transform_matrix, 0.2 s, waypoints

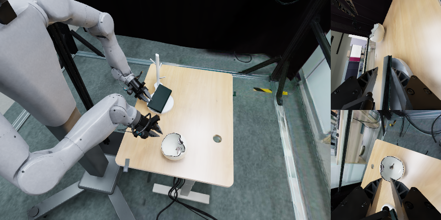R 427 31 188, 63 11 -77, -69 -38 -62, 18. L 306 318 62, 82 -46 -34, -39 -2 -92, 32. Camera 535 -394 953, -11 59 -80, 98 20 0
right matrix: 0.363 -0.686 0.631 0.427 -0.917 -0.383 0.111 0.031 0.166 -0.619 -0.768 0.188; gripper: 0.018
left matrix: -0.421 -0.390 0.819 0.306 -0.886 -0.017 -0.463 0.318 0.194 -0.921 -0.338 0.062; gripper: 0.032

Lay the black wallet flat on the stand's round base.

right matrix: 0.364 -0.688 0.628 0.427 -0.917 -0.381 0.115 0.031 0.161 -0.618 -0.770 0.188
left matrix: -0.427 -0.394 0.814 0.300 -0.882 -0.019 -0.471 0.325 0.201 -0.919 -0.339 0.140; gripper: 0.034
